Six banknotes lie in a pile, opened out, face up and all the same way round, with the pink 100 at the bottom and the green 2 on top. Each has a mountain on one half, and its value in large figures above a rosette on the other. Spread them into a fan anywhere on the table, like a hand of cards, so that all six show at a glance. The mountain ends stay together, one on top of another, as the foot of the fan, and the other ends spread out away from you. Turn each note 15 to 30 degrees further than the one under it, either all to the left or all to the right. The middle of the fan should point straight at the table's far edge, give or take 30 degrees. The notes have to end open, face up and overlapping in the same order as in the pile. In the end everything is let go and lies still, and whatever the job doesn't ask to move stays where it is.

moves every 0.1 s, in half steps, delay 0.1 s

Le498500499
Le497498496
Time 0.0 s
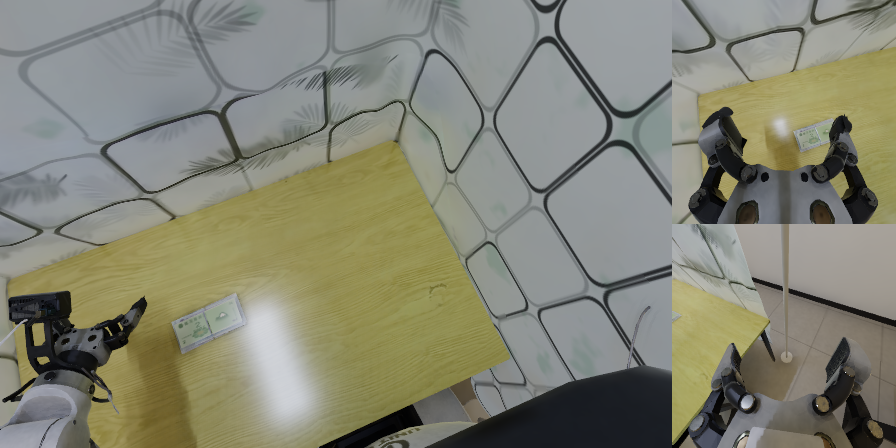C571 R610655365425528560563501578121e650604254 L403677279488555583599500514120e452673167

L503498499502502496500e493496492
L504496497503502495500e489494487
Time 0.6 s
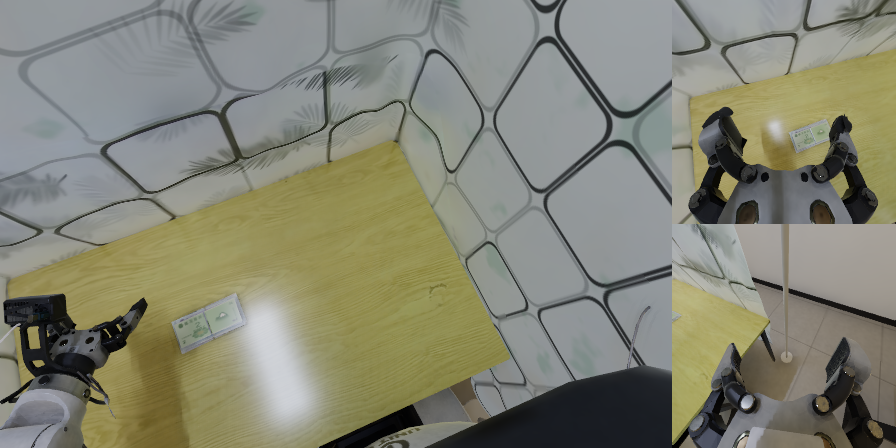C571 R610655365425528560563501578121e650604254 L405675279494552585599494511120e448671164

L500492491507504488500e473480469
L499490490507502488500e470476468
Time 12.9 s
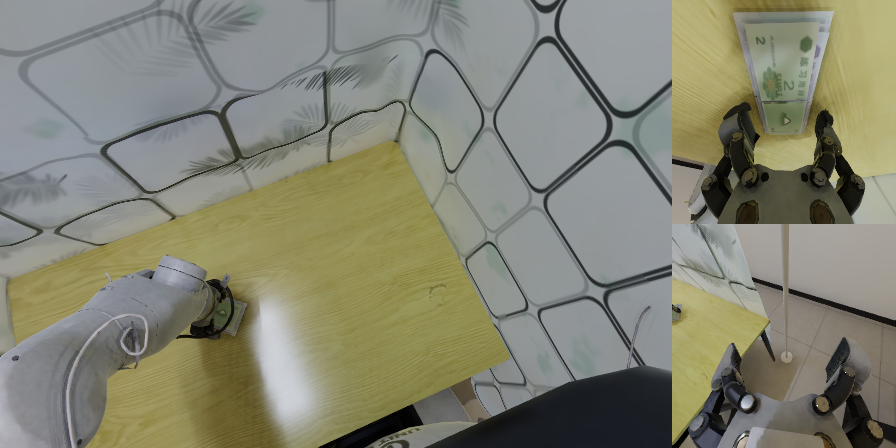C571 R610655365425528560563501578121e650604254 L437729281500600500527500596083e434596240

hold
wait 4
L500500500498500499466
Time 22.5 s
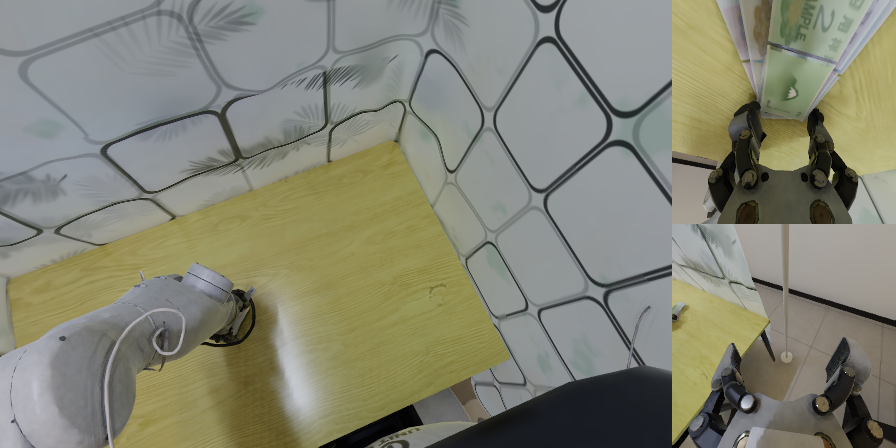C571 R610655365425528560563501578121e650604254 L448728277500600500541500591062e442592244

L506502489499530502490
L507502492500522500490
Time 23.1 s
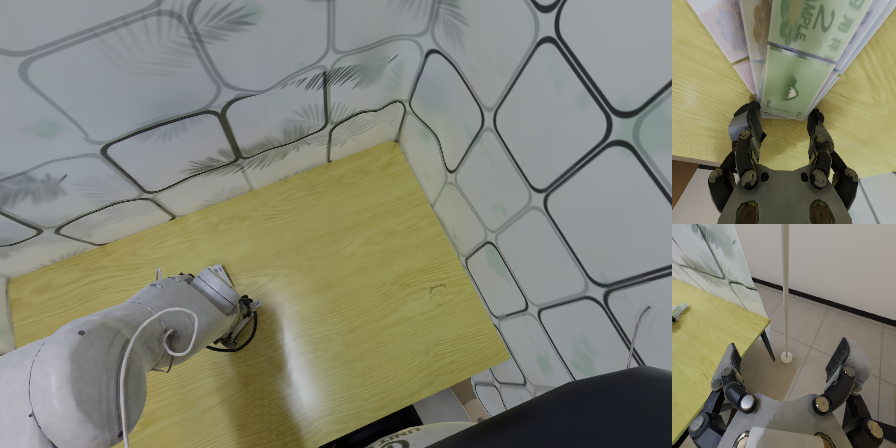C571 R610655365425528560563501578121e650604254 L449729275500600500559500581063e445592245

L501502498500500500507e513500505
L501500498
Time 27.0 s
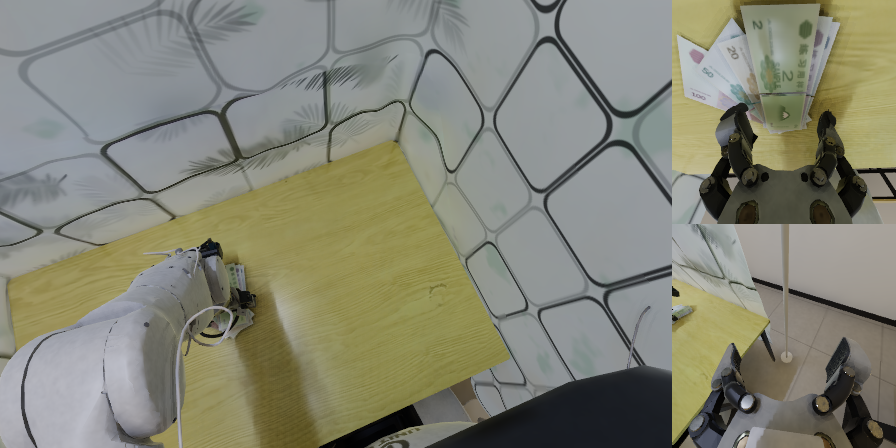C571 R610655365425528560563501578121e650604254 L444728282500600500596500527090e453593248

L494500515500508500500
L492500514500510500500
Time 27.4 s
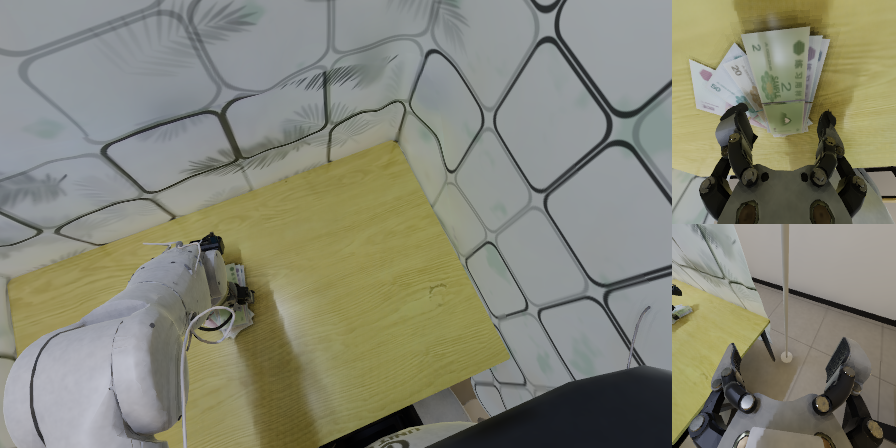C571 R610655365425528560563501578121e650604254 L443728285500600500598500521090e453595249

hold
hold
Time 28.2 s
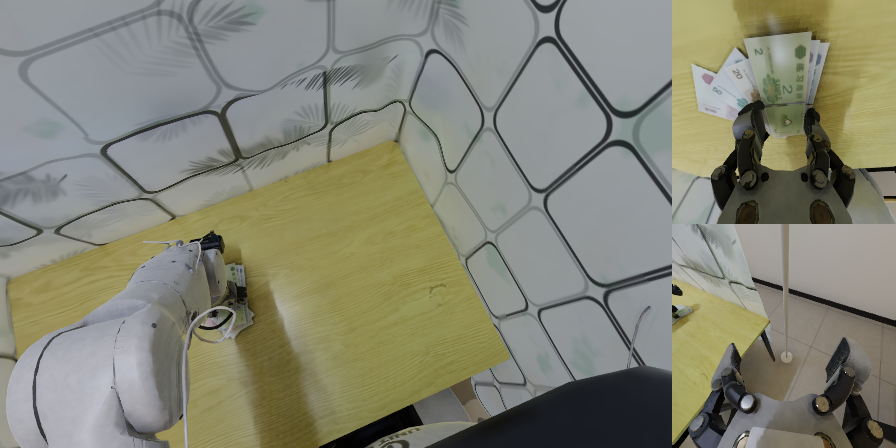C571 R610655365425528560563501578121e650604254 L443728286500600500598500520052e453595249

L500500500500500500490
L500500500500500500490
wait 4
L500494500
L500488500500504500490
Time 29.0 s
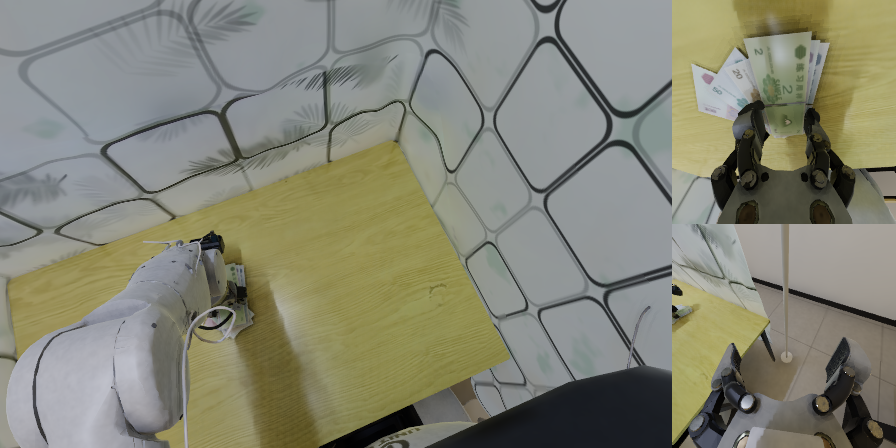C571 R610655365425528560563501578121e650604254 L443728285500600500598500520052e453595249

L504488497500516500490
L506492497500526500490
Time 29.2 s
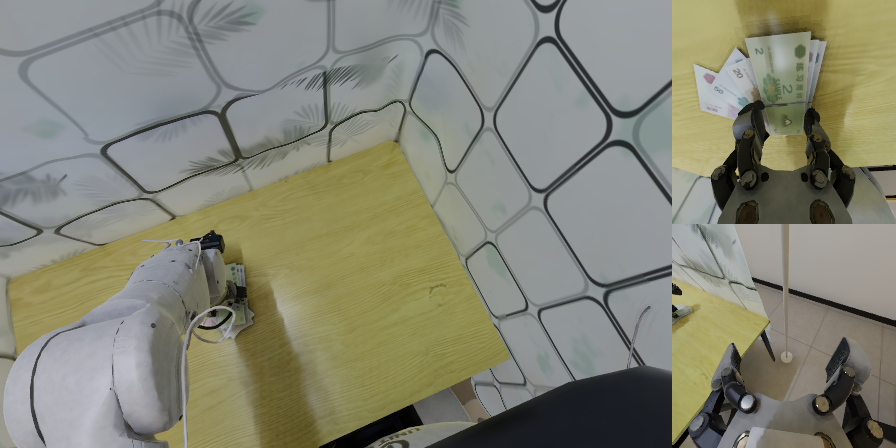C571 R610655365425528560563501578121e650604254 L443727285500600500599500517052e454594249

L506496497500528500490
L506498497502528501490
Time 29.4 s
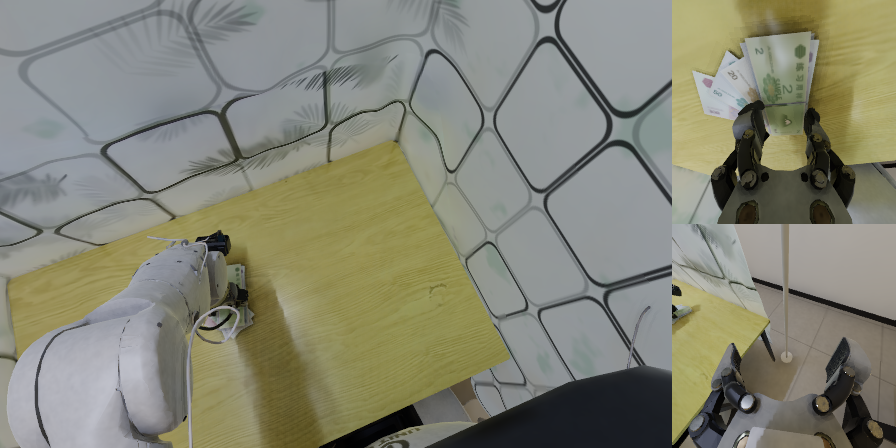C571 R610655365425528560563501578121e650604254 L444726285500600500600500506052e455593249

L506500494502528501490e498494499
L507500492500528500490e494496499
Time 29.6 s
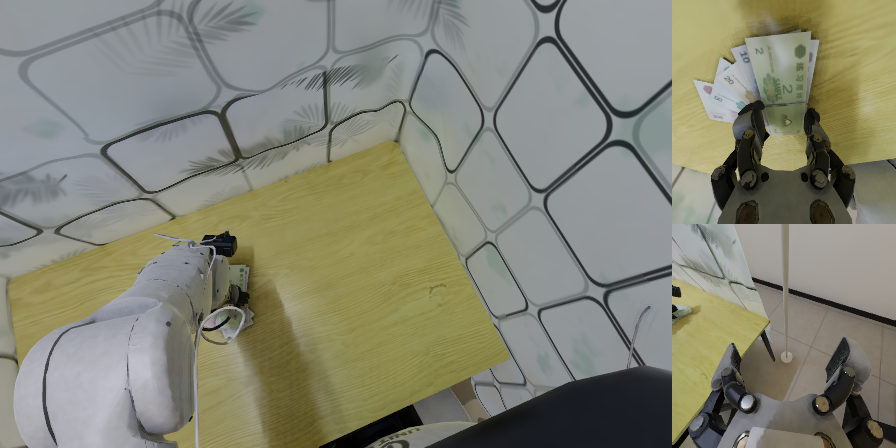C571 R610655365425528560563501578121e650604254 L444726284499600500600501495052e456593249

L509504496499522497490
L508508498500518500490
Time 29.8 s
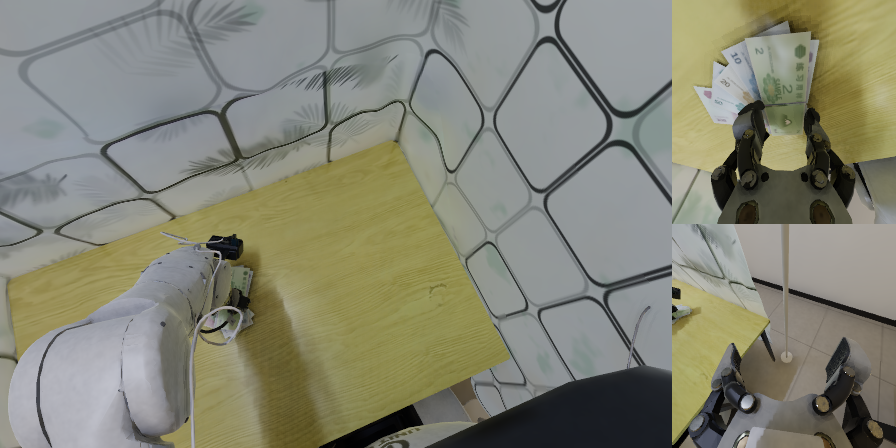C571 R610655365425528560563501578121e650604254 L445726284500600500599500485052e455593249

L504506497500508500490
L501502498e492502498
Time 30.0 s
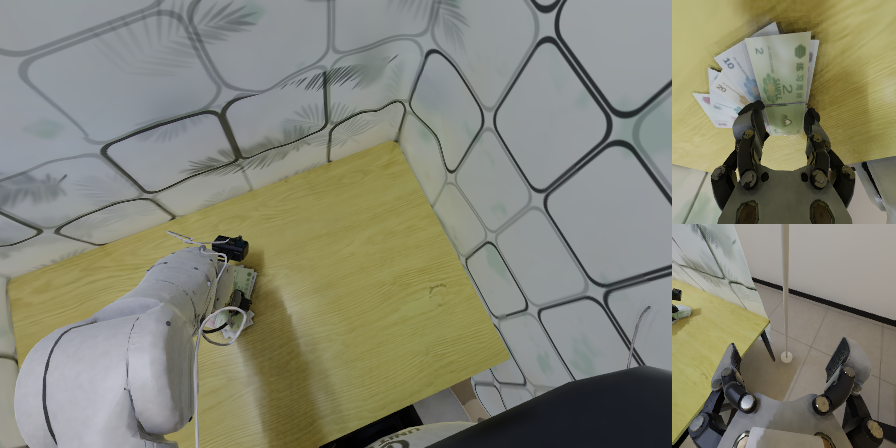C571 R610655365425528560563501578121e650604254 L446727284500600500598500480052e456593249

L498500499500500500517
L502500501501500498517
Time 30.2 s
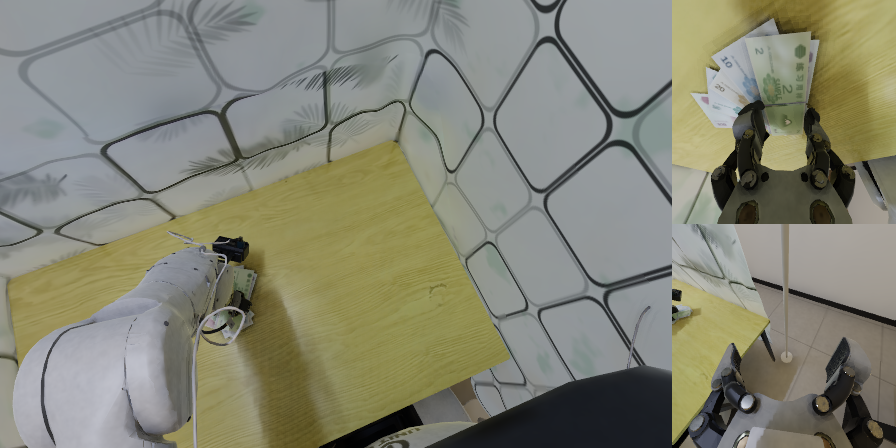C571 R610655365425528560563501578121e650604254 L446727283499600500598500479052e456593249

L504500505501492498512
L505500507500482500500
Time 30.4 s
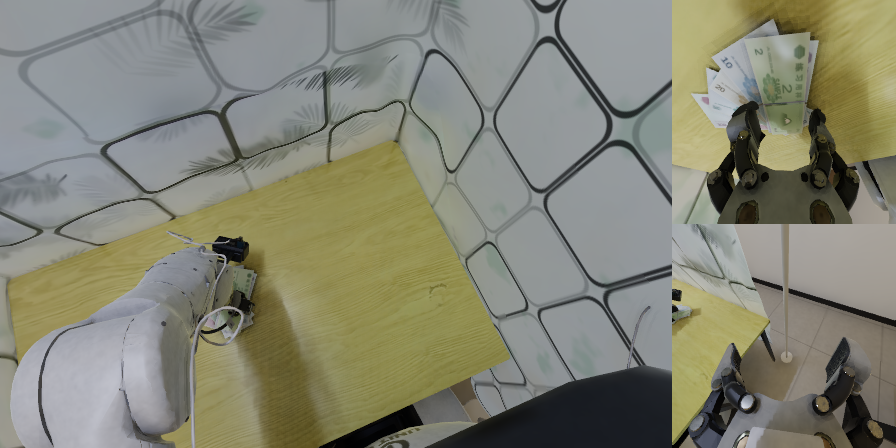C571 R610655365425528560563501578121e650604254 L446727283500600500598500480067e455593249

L503500506500488500500
L503500504e488500498
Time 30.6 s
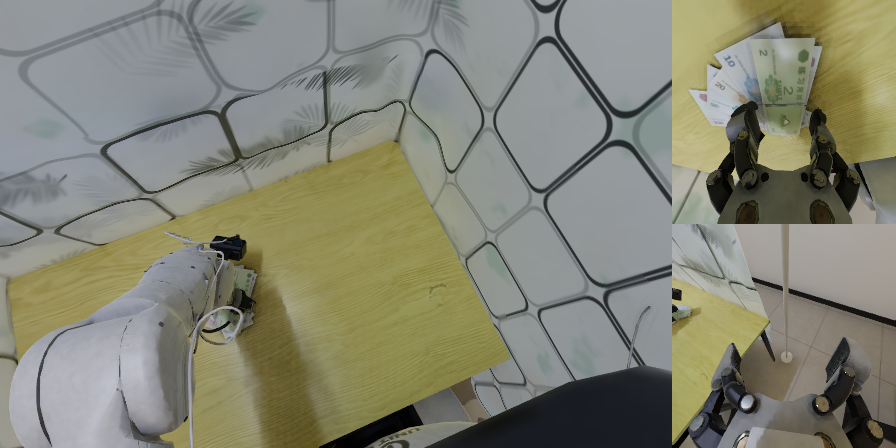C571 R610655365425528560563501578121e650604254 L446727284500600500599500486068e455593249

hold
hold
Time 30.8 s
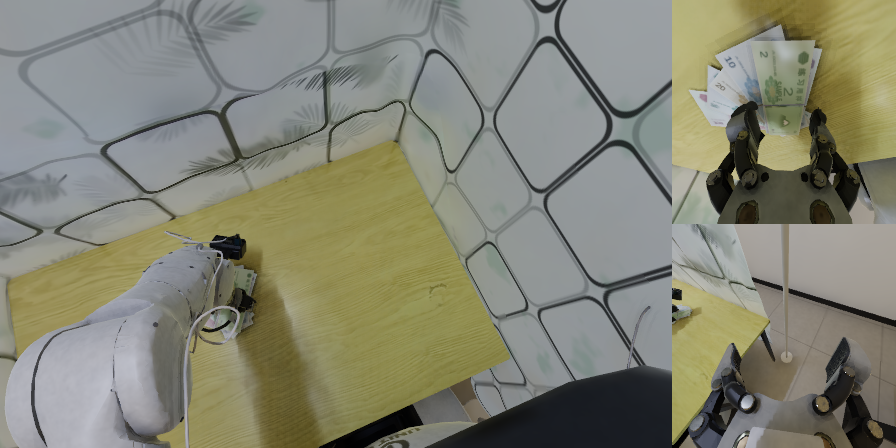C571 R610655365425528560563501578121e650604254 L446727284500600500599500487068e454594249

L502500501500500500469
L500500500500500500469
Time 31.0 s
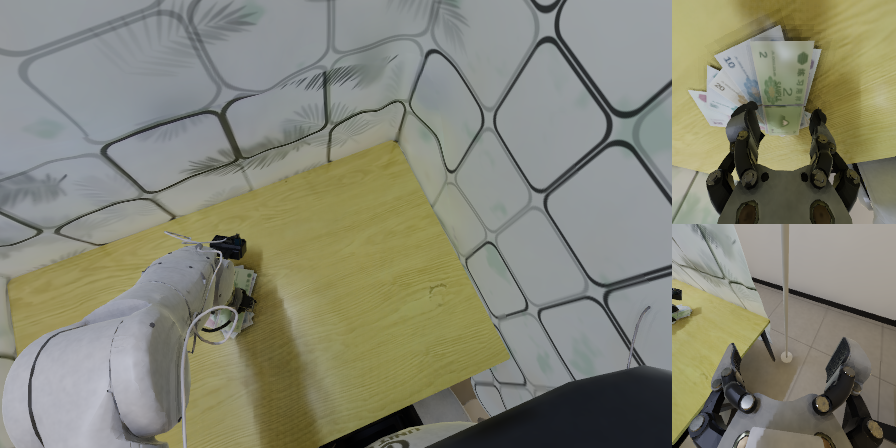C571 R610655365425528560563501578121e650604254 L446727284500600500599500487062e454594249

L500500500500500500481
L500500500500500500490
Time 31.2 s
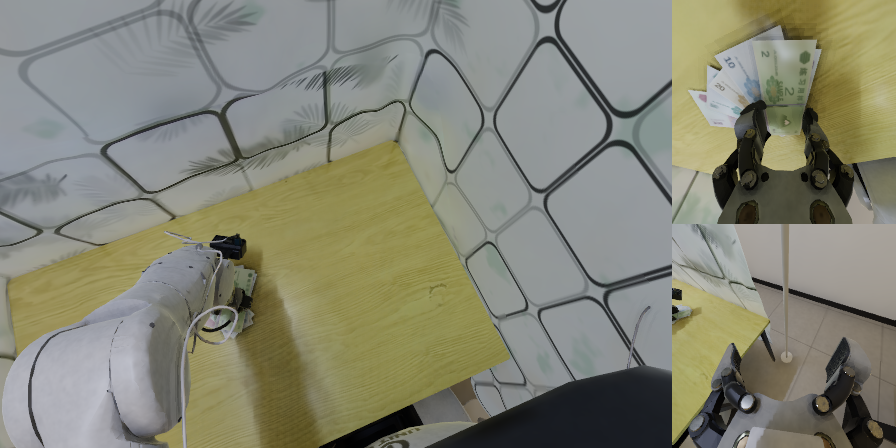C571 R610655365425528560563501578121e650604254 L446727284500600500599500487048e454594249

L500500500500500500490
L500500500500500500490
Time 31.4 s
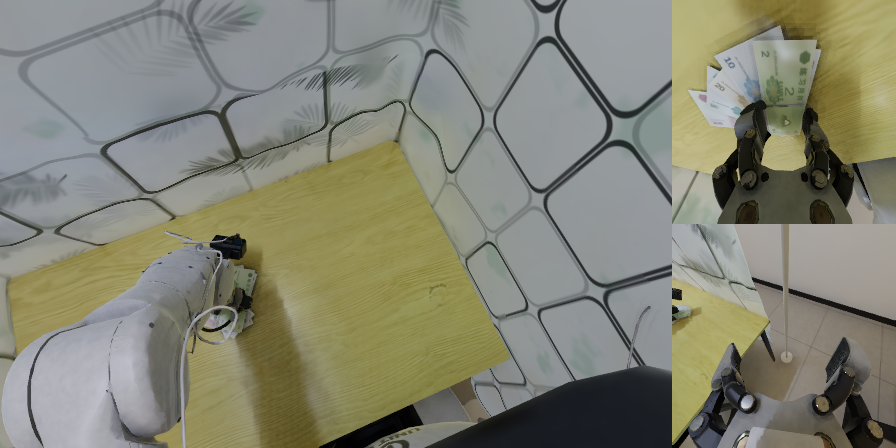C571 R610655365425528560563501578121e650604254 L446727284500600500599500487048e453594249

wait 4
L500494500500502500490
L502488501500506500490
L507488504500520500490
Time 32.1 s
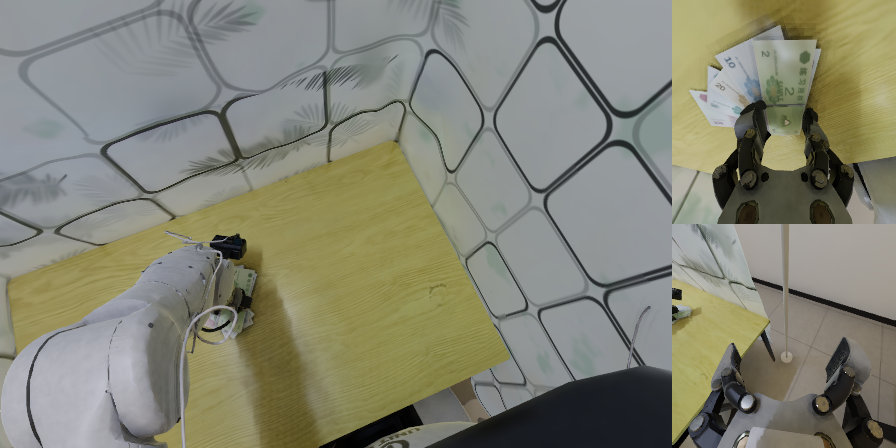C571 R610655365425528560563501578121e650604254 L446727284500600500599500486048e454593249

L511492506500530500490
L511496504502534501490
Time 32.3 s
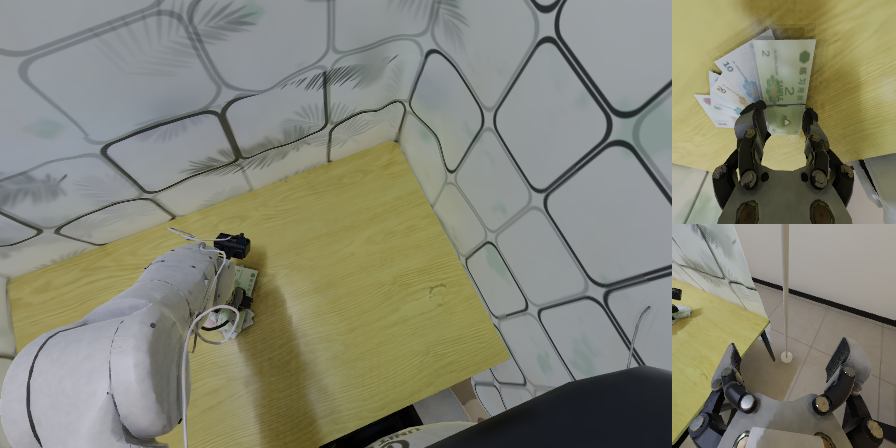C571 R610655365425528560563501578121e650604254 L447726285500600500597500477048e455592249

L509498505502534501490
L509500500500534500490e500500500
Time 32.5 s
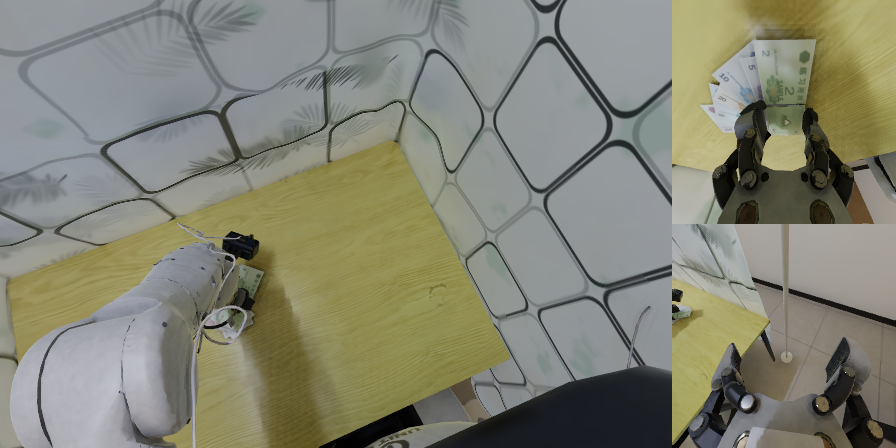C571 R610655365425528560563501578121e650604254 L448725285500600500594500465048e456592249

L508502502500532500490e494502499
L512506502501524498490
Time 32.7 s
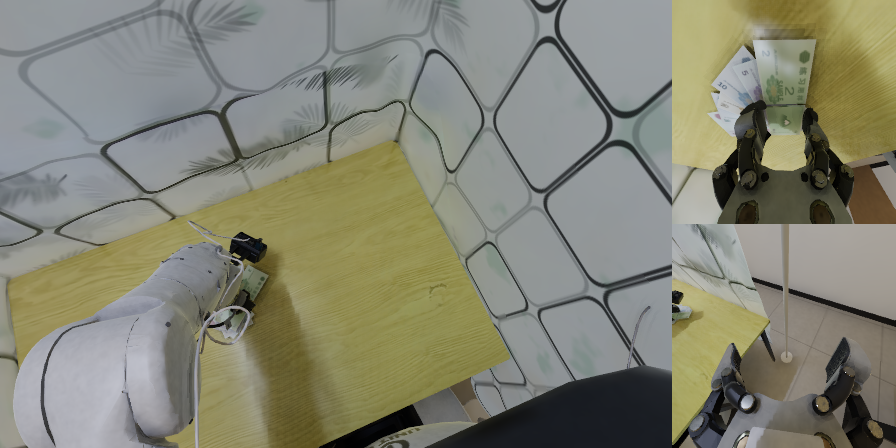C571 R610655365425528560563501578121e650604254 L449725285499600500588501453048e457592249

L511512501500520500490
L505508498498512499490
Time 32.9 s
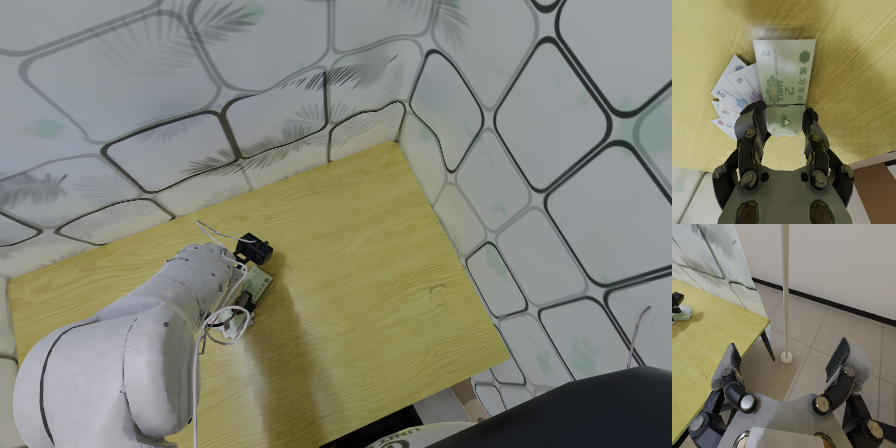C571 R610655365425528560563501578121e650604254 L449726285500600501585501447048e456592249

Le494504499
hold
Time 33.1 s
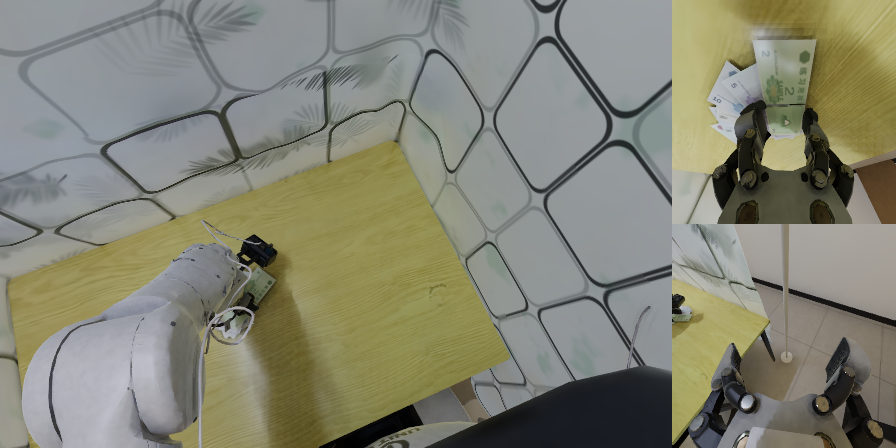C571 R610655365425528560563501578121e650604254 L450727285500600500582500443048e457593249

hold
hold
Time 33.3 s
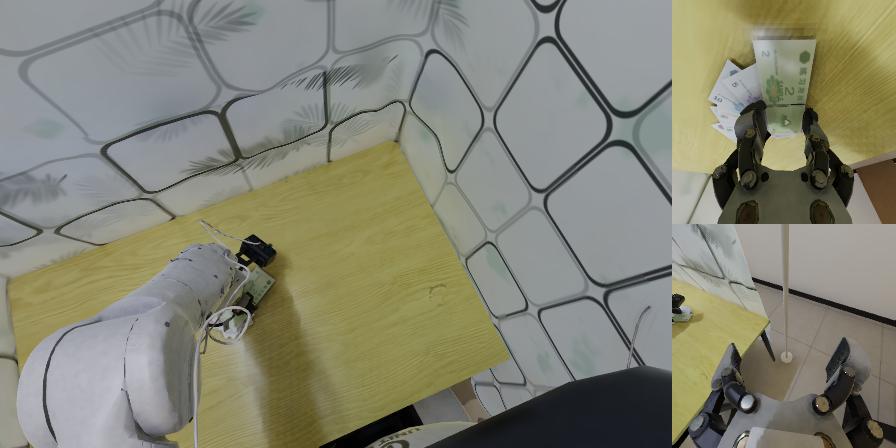C571 R610655365425528560563501578121e650604254 L450727285500600500582500443048e456593249

hold
hold
L500500500500500500533
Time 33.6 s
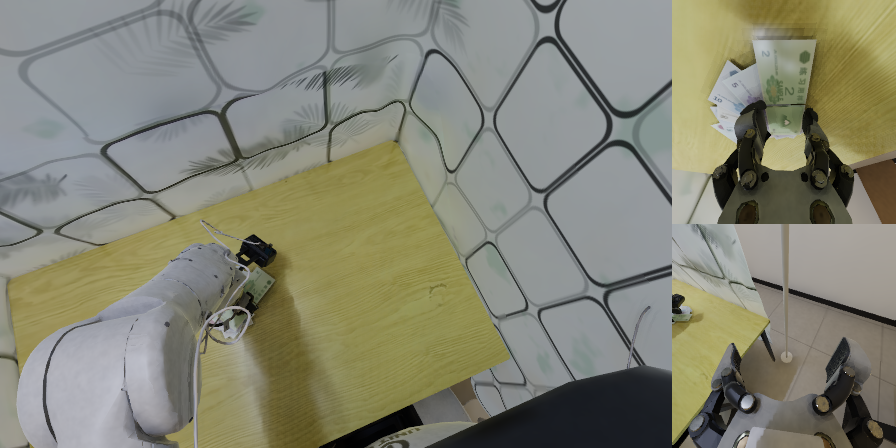C571 R610655365425528560563501578121e650604254 L450727285500600500582500443048e456593249

L500500500500500500533
L500500500500500500523
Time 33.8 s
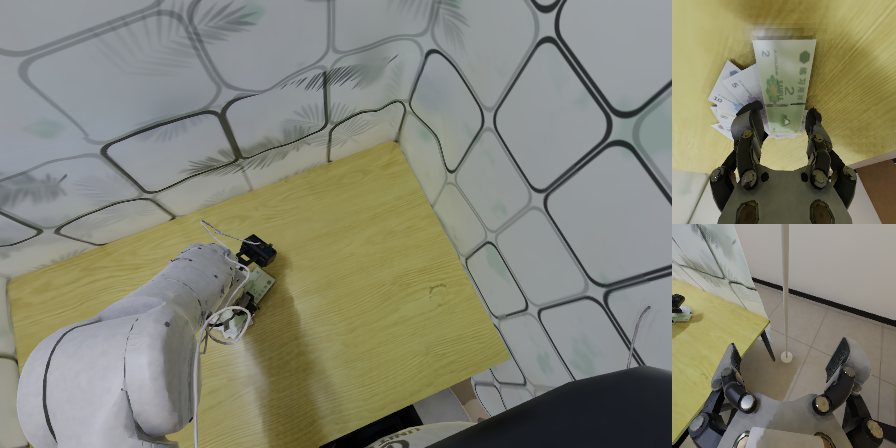C571 R610655365425528560563501578121e650604254 L450727285500600500582500443056e456593249

L500500500500500500506
hold
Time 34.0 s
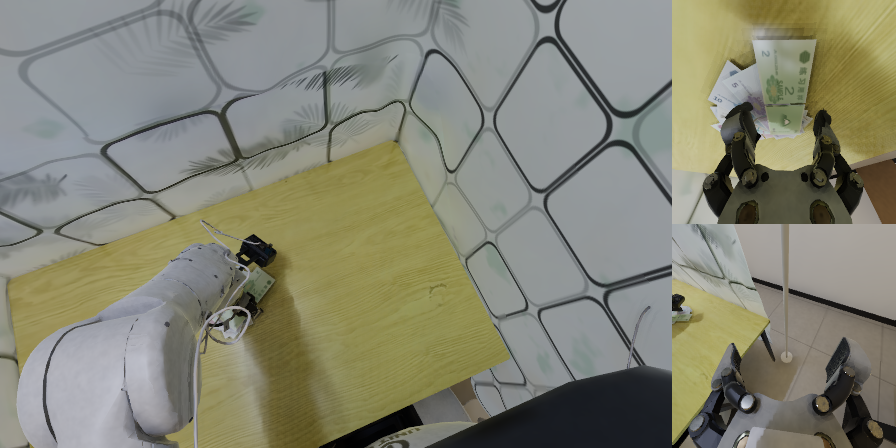C571 R610655365425528560563501578121e650604254 L450727285500600500582500443079e456593249

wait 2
L500492500
L500482500
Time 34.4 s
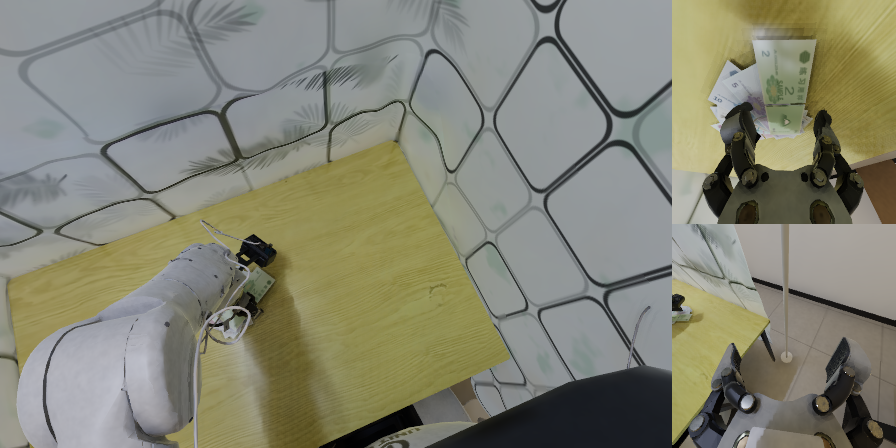C571 R610655365425528560563501578121e650604254 L450727285500600500582500443080e456593249

L500456500
L502434501
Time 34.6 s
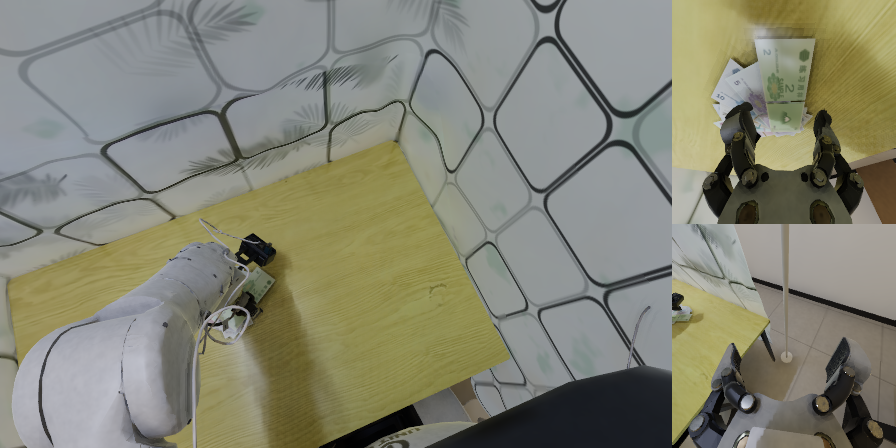C571 R610655365425528560563501578121e650604254 L450724285500600500582500443080e457591249

L500414504
L499404502e490420469
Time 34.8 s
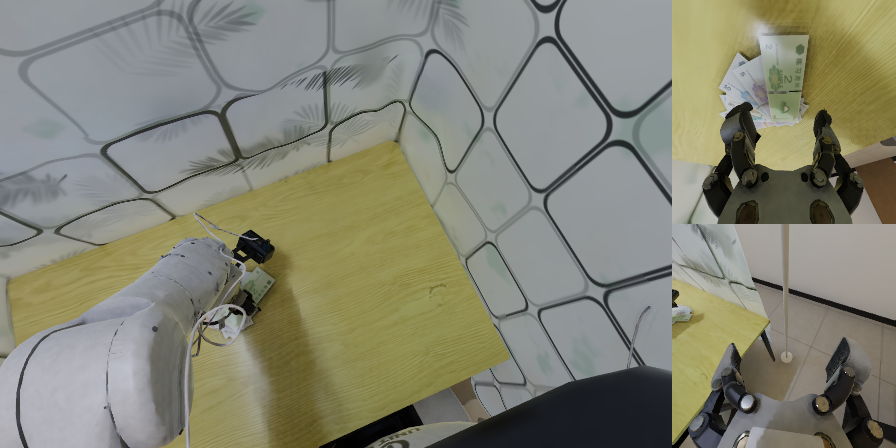C571 R610655365425528560563501578121e650604254 L450717285500600499582500443080e457585247

L499408502e488426468
L503420504
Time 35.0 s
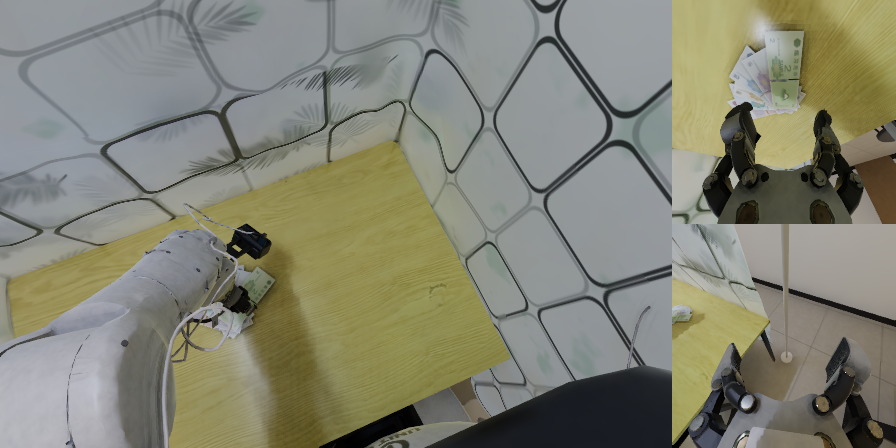C571 R610655365425528560563501578121e650604254 L450708285500600499582500443080e456577244

L504454502
L501484503
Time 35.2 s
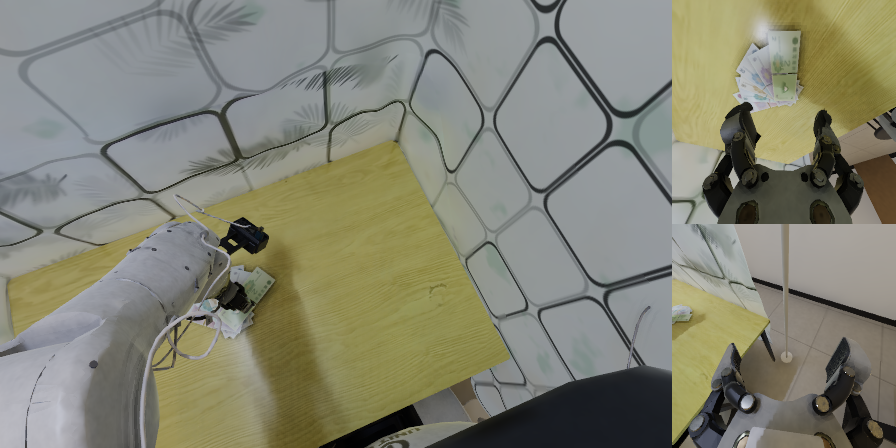C571 R610655365425528560563501578121e650604254 L450702285500600500582500443080e456572242

hold
hold
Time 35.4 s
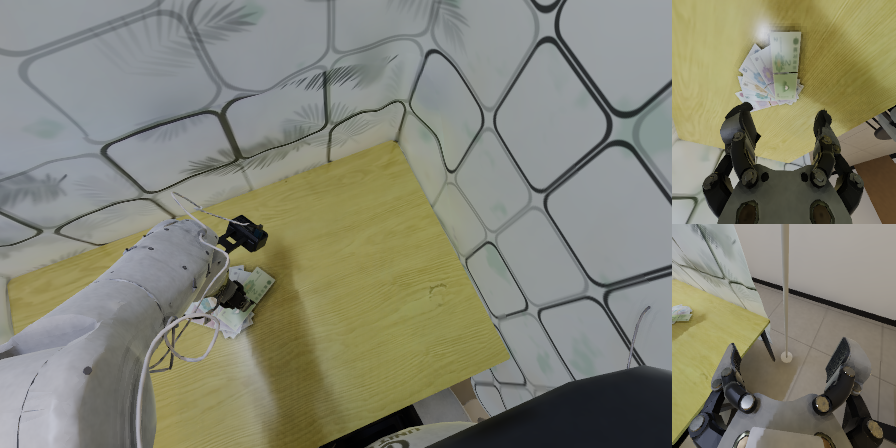C571 R610655365425528560563501578121e650604254 L450700285500600500582500443080e456571242

hold
hold
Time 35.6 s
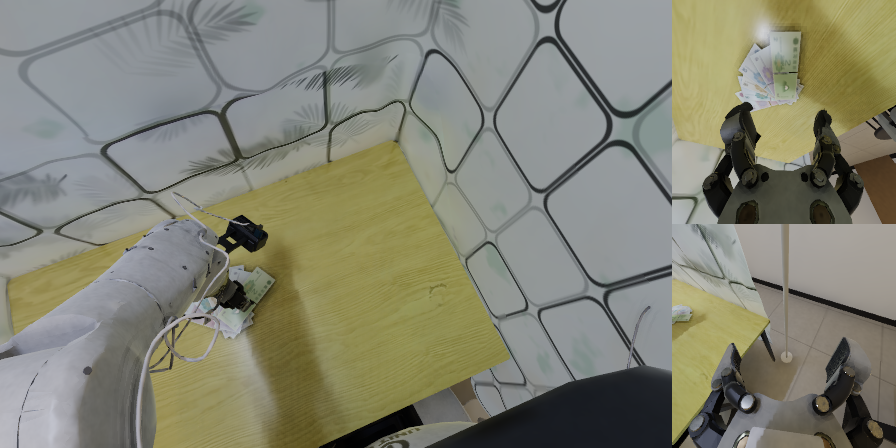C571 R610655365425528560563501578121e650604254 L450700285500600500582500443080e456571242

hold
hold
